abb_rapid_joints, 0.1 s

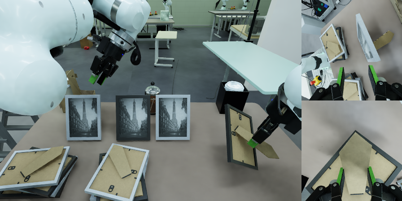R joints -2 -45 14 -161 23 126 137, 336 -295 153, 15 18 -97, -68 73 3, 49. L joints -30 32 5 -61 23 62 -80, 554 260 255, -31 55 -77, 80 -28 -53, 52. Camera -68 47 565, 84 0 -54, 0 -100 0
T_ROB_R: MoveAbsJ [-2.0,-45.2,14.3,-161.3,23.3,125.6,137.4], vmax, fine, tool0;
T_ROB_R: g_MoveTo 48.7;
T_ROB_L: MoveAbsJ [-30.2,31.7,4.9,-60.7,23.0,62.0,-80.1], vmax, fine, tool0;
T_ROB_L: g_MoveTo 52.4;

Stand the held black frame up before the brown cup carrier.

T_ROB_R: MoveAbsJ [4.3,-42.7,13.8,-157.2,28.6,125.7,133.5], vmax, fine, tool0;
T_ROB_R: g_MoveTo 9.2;
T_ROB_L: MoveAbsJ [-29.5,25.5,3.3,-64.2,18.9,62.9,-75.5], vmax, fine, tool0;
